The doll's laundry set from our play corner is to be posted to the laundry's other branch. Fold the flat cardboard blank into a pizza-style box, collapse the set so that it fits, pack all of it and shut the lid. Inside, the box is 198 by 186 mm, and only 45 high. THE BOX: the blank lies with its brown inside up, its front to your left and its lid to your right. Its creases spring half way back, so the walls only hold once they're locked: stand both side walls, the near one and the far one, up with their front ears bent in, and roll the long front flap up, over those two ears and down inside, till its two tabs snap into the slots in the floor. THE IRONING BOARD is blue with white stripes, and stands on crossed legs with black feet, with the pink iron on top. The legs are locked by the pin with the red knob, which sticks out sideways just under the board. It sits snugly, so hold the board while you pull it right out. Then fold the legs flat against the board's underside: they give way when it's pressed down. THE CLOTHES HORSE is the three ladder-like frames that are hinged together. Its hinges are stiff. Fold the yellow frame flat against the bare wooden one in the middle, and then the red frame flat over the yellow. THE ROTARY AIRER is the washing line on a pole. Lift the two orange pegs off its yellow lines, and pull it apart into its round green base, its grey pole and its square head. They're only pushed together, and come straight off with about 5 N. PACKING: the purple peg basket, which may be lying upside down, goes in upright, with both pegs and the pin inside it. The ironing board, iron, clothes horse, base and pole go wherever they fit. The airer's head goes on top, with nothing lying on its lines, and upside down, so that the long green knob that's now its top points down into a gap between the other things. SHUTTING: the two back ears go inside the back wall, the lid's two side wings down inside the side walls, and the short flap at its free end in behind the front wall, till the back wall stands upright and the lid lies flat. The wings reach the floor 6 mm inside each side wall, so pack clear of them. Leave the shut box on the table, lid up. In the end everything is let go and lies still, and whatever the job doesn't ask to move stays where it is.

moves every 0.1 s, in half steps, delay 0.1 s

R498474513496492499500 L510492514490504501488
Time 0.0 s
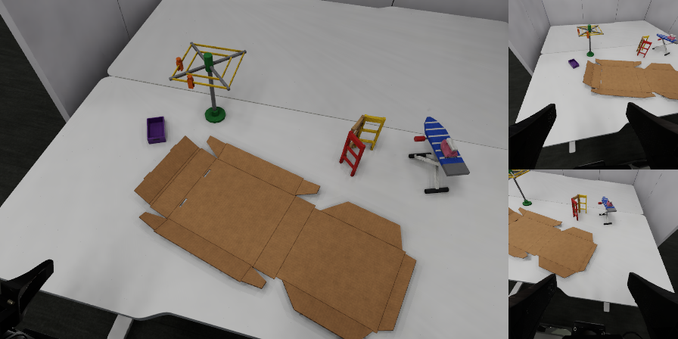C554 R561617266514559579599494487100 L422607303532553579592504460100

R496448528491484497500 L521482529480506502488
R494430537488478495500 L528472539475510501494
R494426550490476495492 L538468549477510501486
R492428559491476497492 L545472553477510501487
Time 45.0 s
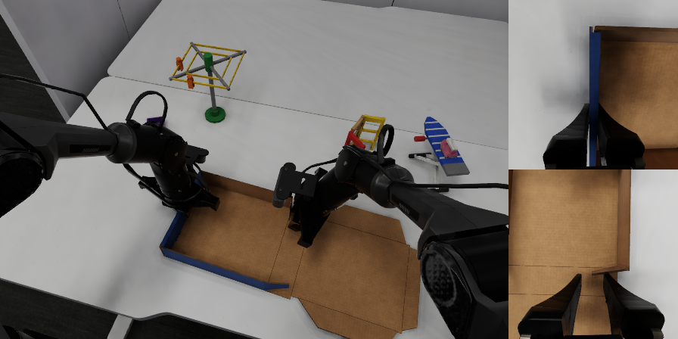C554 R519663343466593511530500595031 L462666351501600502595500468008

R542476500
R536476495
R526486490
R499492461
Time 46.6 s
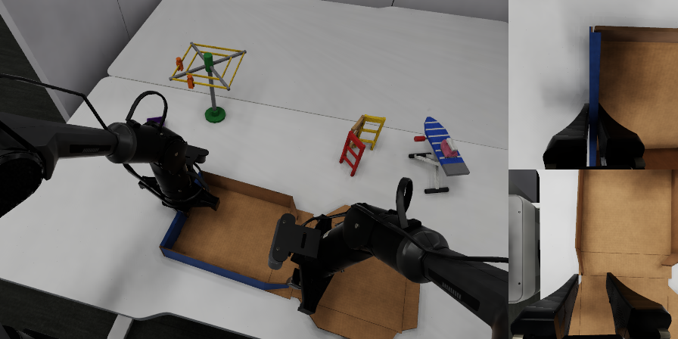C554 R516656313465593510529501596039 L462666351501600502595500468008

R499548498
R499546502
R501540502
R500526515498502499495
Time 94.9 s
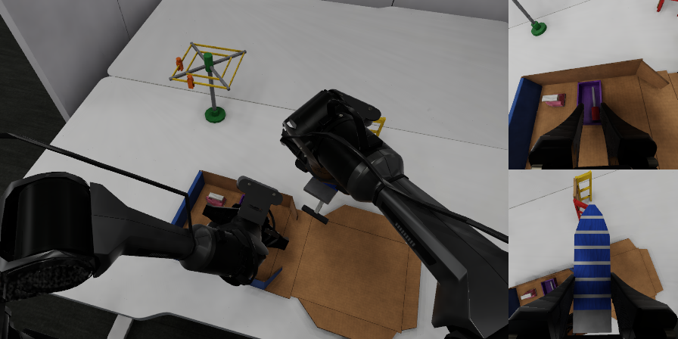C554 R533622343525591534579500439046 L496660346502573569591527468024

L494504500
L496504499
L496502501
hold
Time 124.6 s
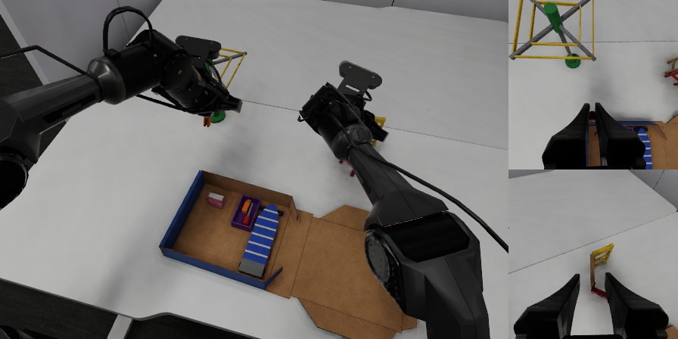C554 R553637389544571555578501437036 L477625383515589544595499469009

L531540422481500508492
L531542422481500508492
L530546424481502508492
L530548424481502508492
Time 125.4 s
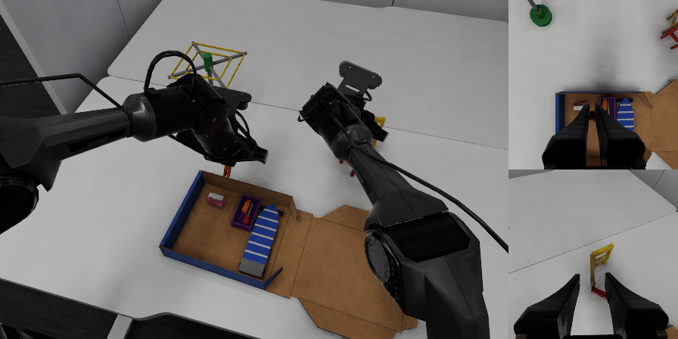C554 R553637389544571555578501437036 L487637362511595529595499468009

L524560434481500508492
L519548446485500506492
L514548462489500505492
L509548474491500505492
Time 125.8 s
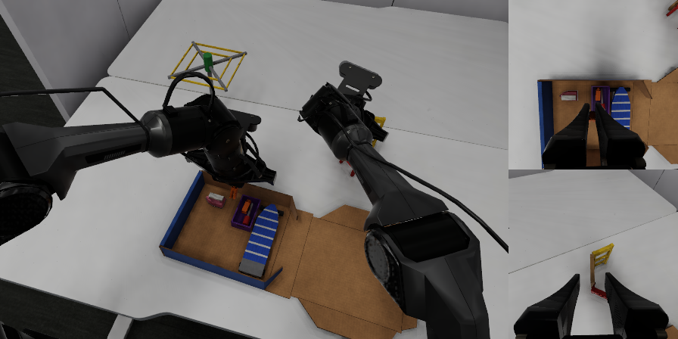C554 R553637389544571555578501437036 L490644354508597522595500468009

L510548478492500502492
L511544480494502502492
L510530484
L507526489
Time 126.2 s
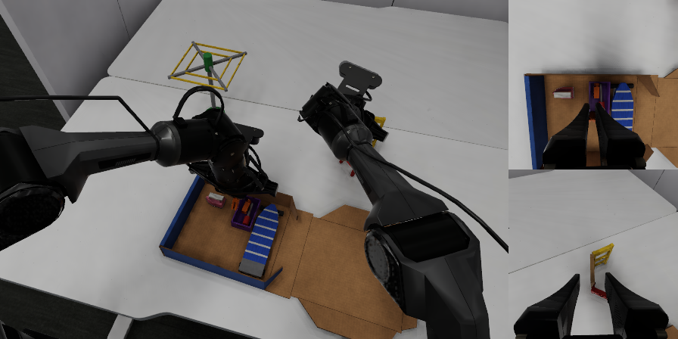C554 R553637389544571555578501437036 L491650352507598520595500468009

L506526492
L504528493
L504528493
L504528493
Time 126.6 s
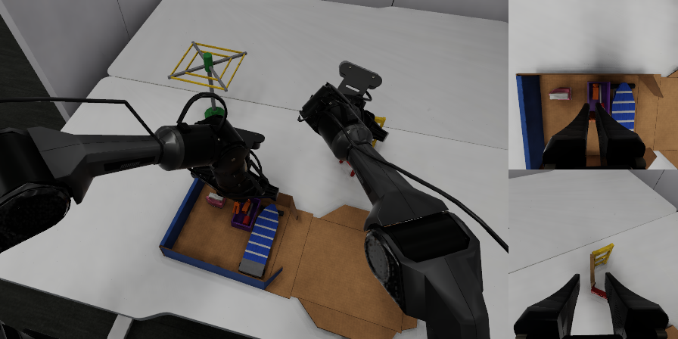C554 R553637389544571555578501437036 L491653352507598519594499467009

L502526493
L502522493
L502516493
L502512493
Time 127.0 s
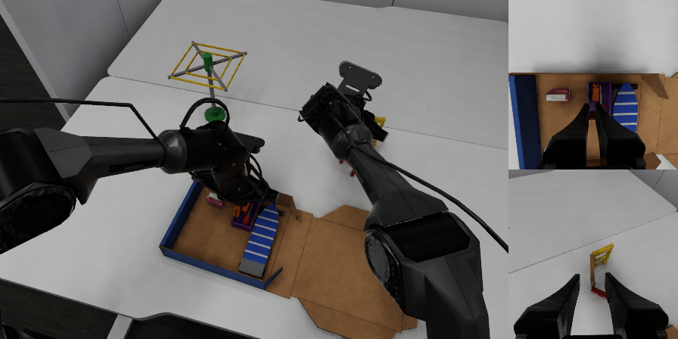C554 R553637389544571555578501437036 L491656352507598519595499467009

L502510493
L502510493
L502508493
L501504496
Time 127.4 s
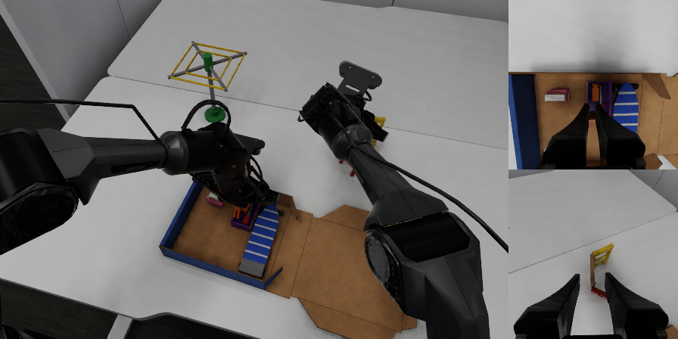C554 R553637389544571555578501437036 L492657351507598519595499467009

hold
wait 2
R510518512500496500500 L502512499500500500504
R518536526500494500500 L504522499
R525546536500492500500 L504530501
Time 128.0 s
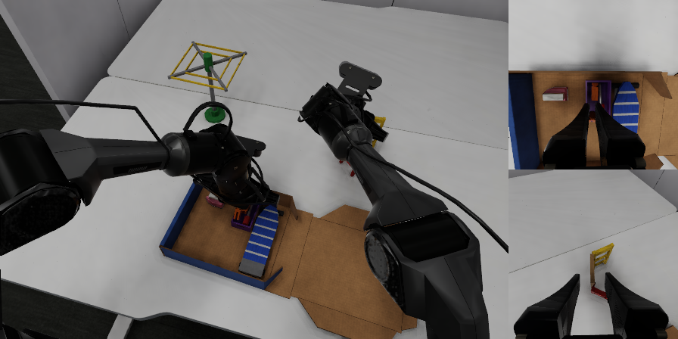C554 R554638389544571555578500438036 L492658351507598518594500467009

R530546543500494500500 L502530501
R521530535 L501520502500500500514
R510514526 L501508504500500500514
R501502516505496503500 L501500504502500499508
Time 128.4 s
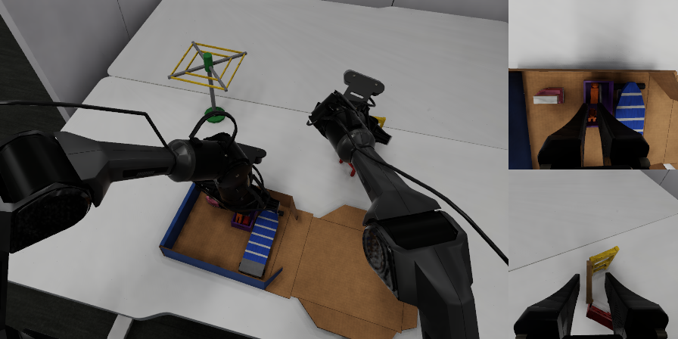C554 R559646394544572554579498439036 L492662350506598517595500468018

R497496511505496503500 L501498504
R497496509505496503500 L501472504
R498496507 L501450504
R499496504 L499448502
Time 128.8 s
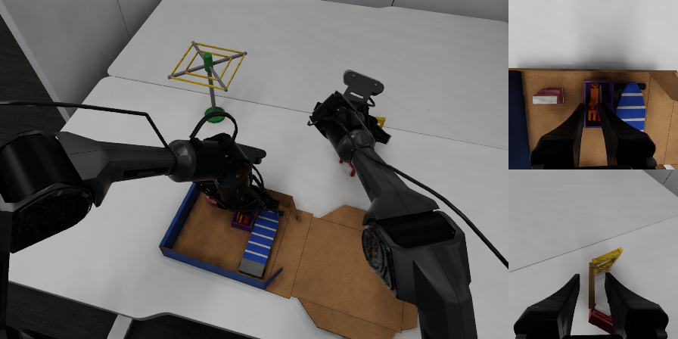C554 R558647395543571555580499440036 L492662350507598518595499468022

R500494506 L499444502
R501492504 L501446502
R501492504 L502448501
R501492502 L502452501
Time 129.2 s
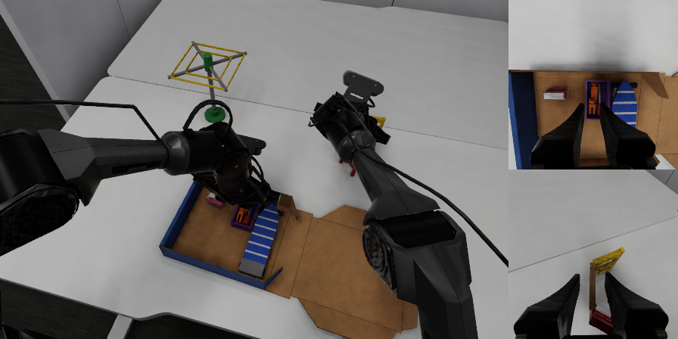C554 R558647395542571556580500440036 L492655351506598518595500468022

R500494500 L502458499
R500496500 L502464499
L502466499
L502466499
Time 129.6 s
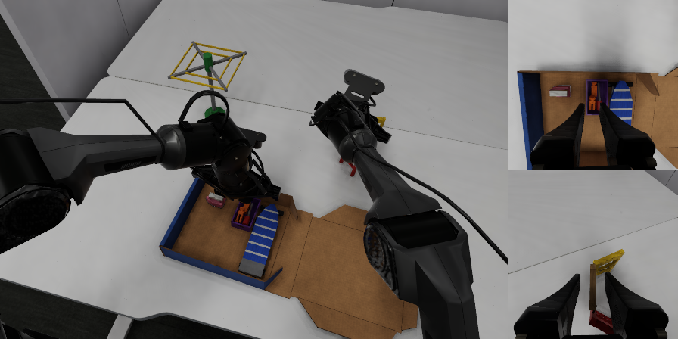C554 R558646396542571557580501441036 L492651351506598519595500468022

L502464499
L502468501
L504474501
L502480501
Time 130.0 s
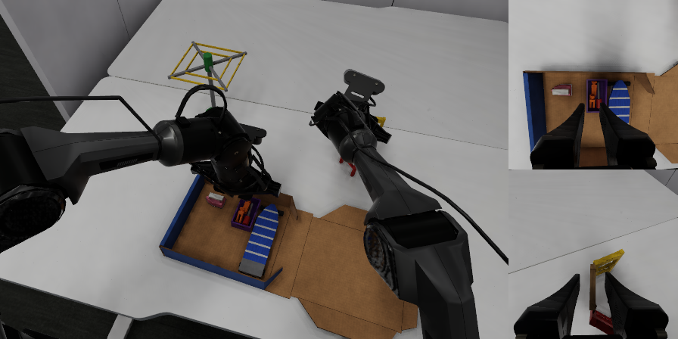C554 R558646396542571557580500441036 L492648351506598519595500468022

L502482499
L502482499
L502482499
L502486501
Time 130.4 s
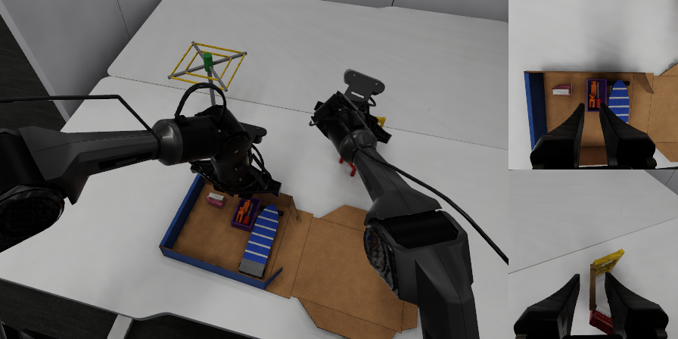C554 R558646396542571557580501440036 L492648351506598519595500468022

L502492501
hold
hold
hold
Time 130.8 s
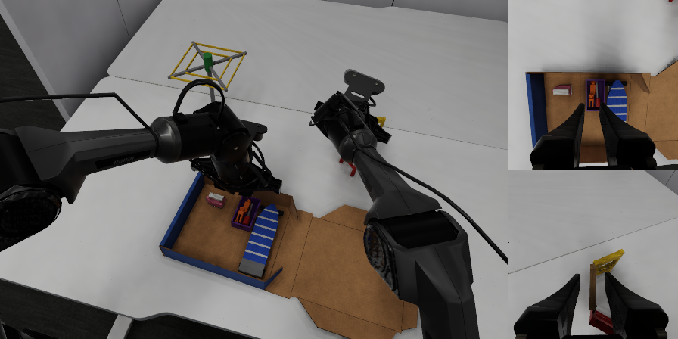C554 R558646396542571557580501440036 L492646351507598519595500468022

R500500500498500501464
R500500500498500501464
R500498500500500500480
R500502500498502501494
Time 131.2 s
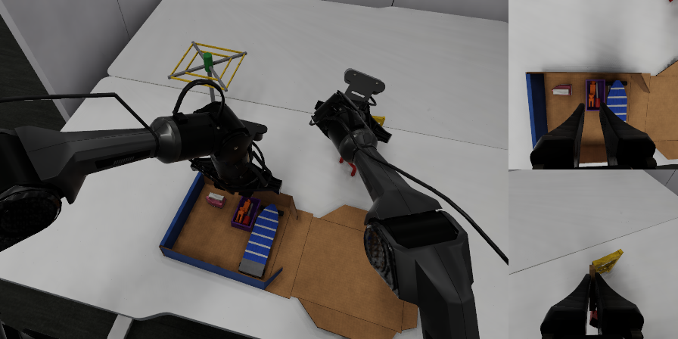C554 R558646396542571557580501440007 L492646351507598519595500468022

R499502498498502501494
R499502498498500501494
R499506498 L511486507511510503500
R499506498 L519470515523522508500
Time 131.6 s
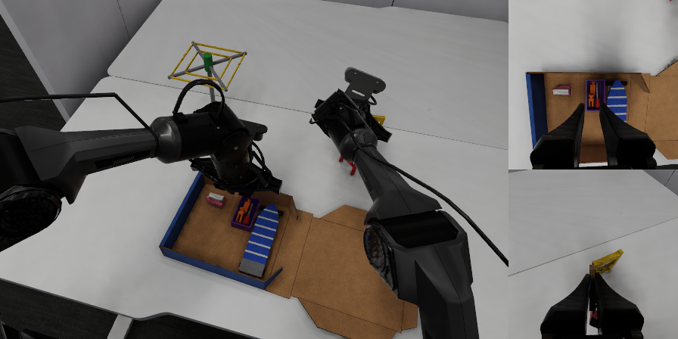C554 R558645396542571557580501440007 L493646351507598519595500467022

R499504498 L527458521531528512500
L528454525535530512500
R499488498499496498494 L529454527534532511500
R497474497499490498494 L531456526534534511500
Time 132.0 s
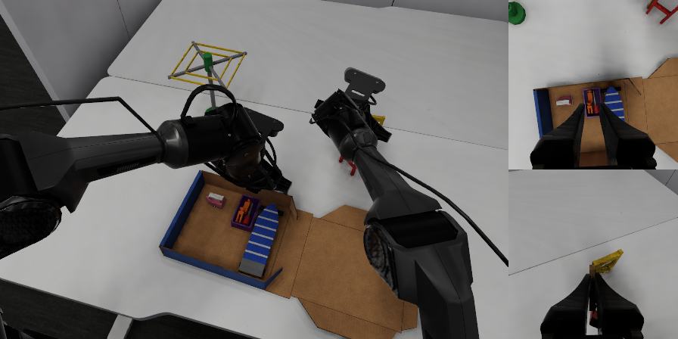C554 R558646396541571557580501440007 L497640353506594532589509455022

R495474497500480500494 L533458528528538504500
R490472501502472501494 L538462528525542499500
R485476505506462500494 L540466530521546492505
R481482506506454500494 L540472530517546487505
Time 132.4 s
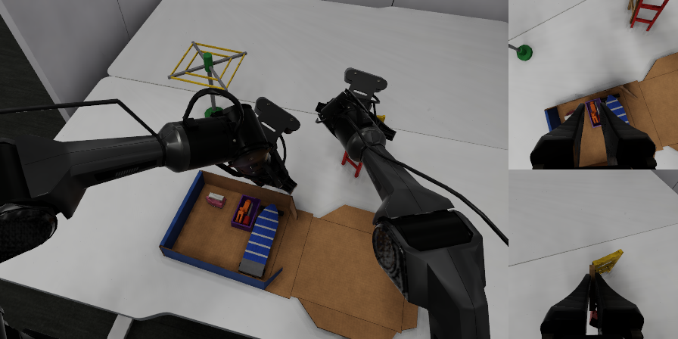C554 R558644394536573559586499449007 L502634356512590542577519439023

R478484504506450500494 L535480527512544484500
R478484504506450500494 L530490522509544483500
R478482504506450500494 L529496519511542480500
R476480505506450500494 L529498519513540480500
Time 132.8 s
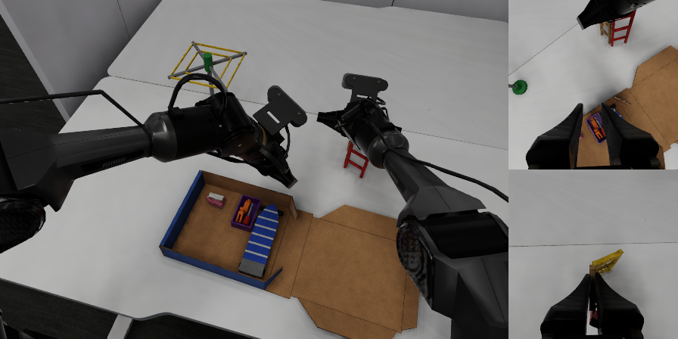C554 R556645394522573565595499470007 L507630360528586543562518424027

R476478505509450502494 L529498521518536478500
R478478504509450502494 L529498521522534477500
R480478504509450502494 L527498521527530479500
R482476503508452500494 L525496522532526480500
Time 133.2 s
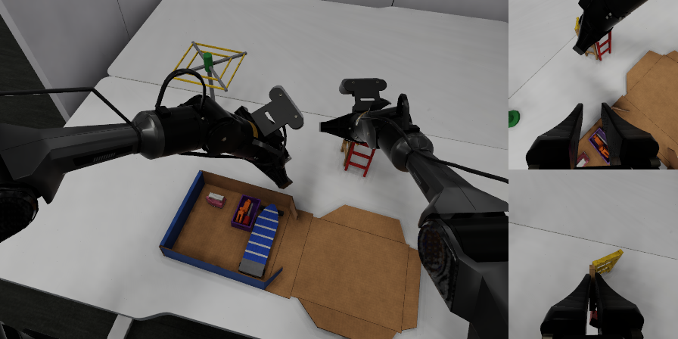C554 R553646393502574567600500498007 L512630362547579540546518413027

R482478503508452500494 L524496524537520485500
R481478499508452500494 L523496527540516488500
R483480499506452498494 L520500525543510491505
R481484499504452501494 L518506526546506495505
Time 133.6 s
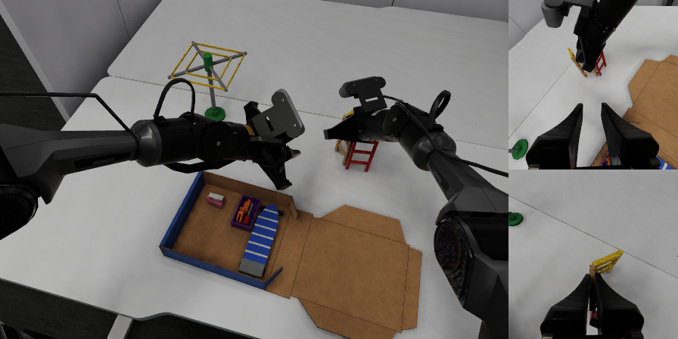C554 R550645393482573566597500526007 L517629364561566545534530411027

R482490497504452499494 L517512522546502501500
R482496495502452499494 L520512517547502505500
R482498495502454499494 L520510517547500509500
R482496495500458500494 L518510518545494512500
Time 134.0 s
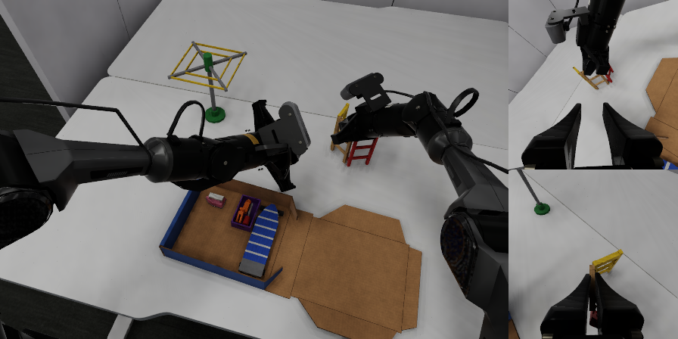C554 R548643392463572558584500554007 L521628368564550559530554422031

R486502496501466502494 L514510519543492517500
R489506497501474502494 L512510519541490519500
R491516498501484502494 L515508521542488521500
R494522500501492502494 L517504522542488521500
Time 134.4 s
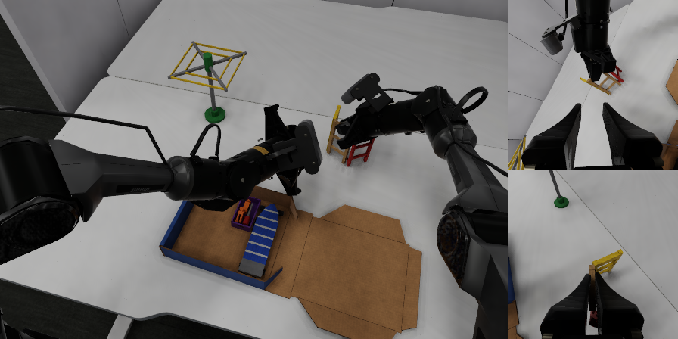C554 R546644391453573550573500568007 L524629369559541569526571435031

R496514501 L517508522542490521500
R497506503 L518514524542492523500
R499506502 L520520523542496523500
R499506502 L523524522542500523500
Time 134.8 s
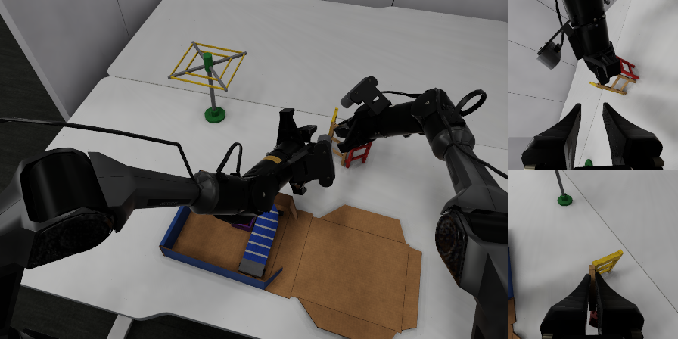C554 R545646391451572549570499571007 L528631372552530580517588456031

R499504502501502502522 L527528521541508519505
R499504502501502502522 L532530522543516517505
R499502502501502502515 L532532522541522513500
L531534526540526509500
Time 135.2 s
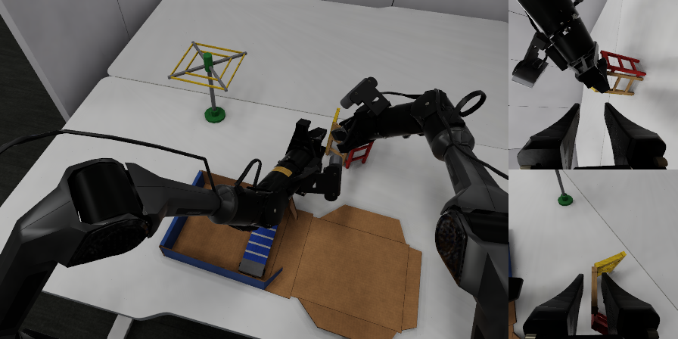C554 R545646391451572548570500571026 L534637375555519581504597475036

R512482490 L529534529537528506500
R523468479 L531534526537530504500
R538450466 L520520517525522501500
R546434459 L509508508514512498500
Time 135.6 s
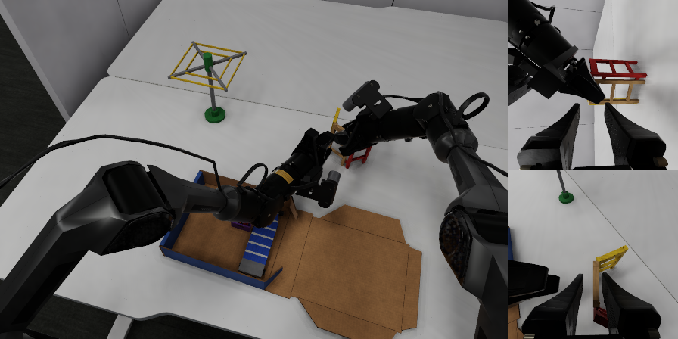C554 R547646388450573548571502571027 L539643379567507574496600494036

R550434452504500499510 L501498504505504496500
R548442450502500499510 L501494502503502495500
R538454451500498500506 L499496502
R521466467
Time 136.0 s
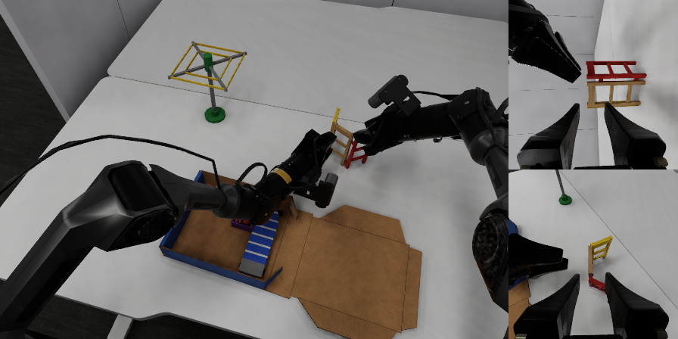C554 R556638382452572550572500569036 L539644379569505572495600497036

R516472470501498502508
R515472473501498502508
R515472473
R514472477
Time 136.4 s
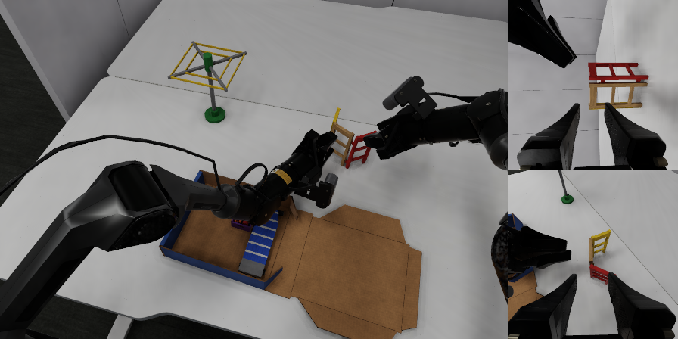C554 R559635378452572549572501569044 L540644379570504571497600498036

R509476481
R507478481
R507478481
R507478481
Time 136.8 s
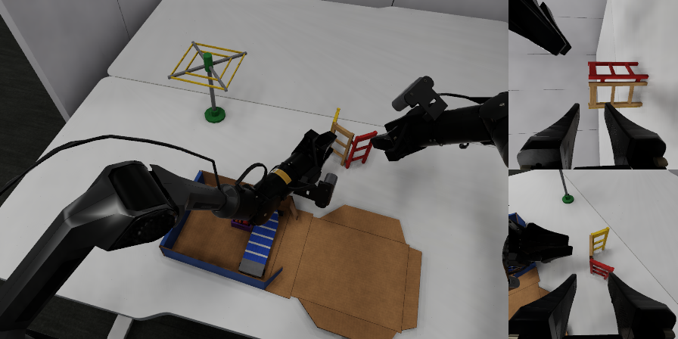C554 R562633375452572550572501569044 L539644379570504572497600498036

R507478483
R502480487
R499484490
R496486493
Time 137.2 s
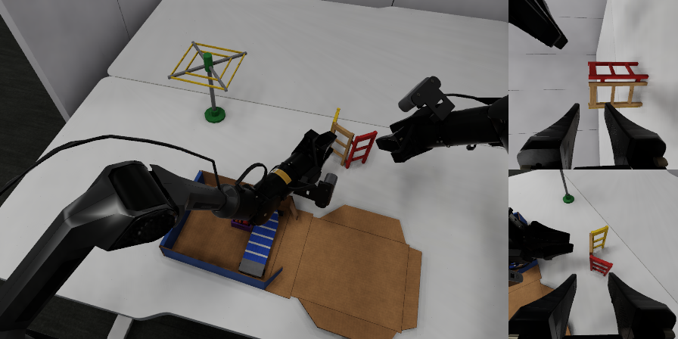C554 R564632374452572550572501569044 L539644379570504572497600498036

R496486495
R496486495
R496486495
R497488497
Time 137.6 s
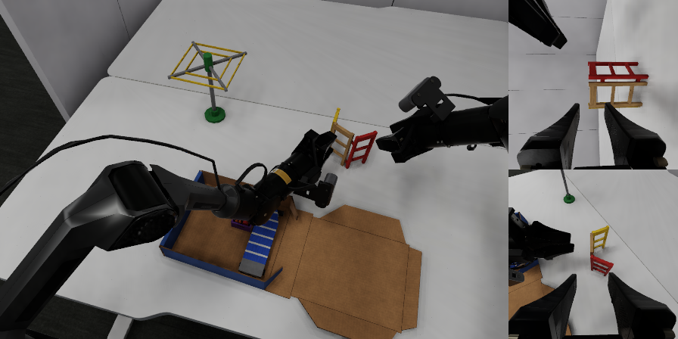C554 R564631373451572549572501570044 L539644379570504572497600498036

R499492496
R499496498
hold
hold
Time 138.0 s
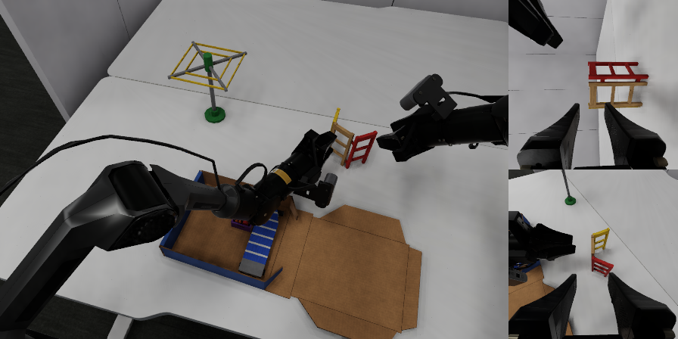C554 R563630373451572550571501570044 L539644379570504572497600498036

hold
L513502515500498500500
L524504526
L526508532500496500500
L521512529
L516514525
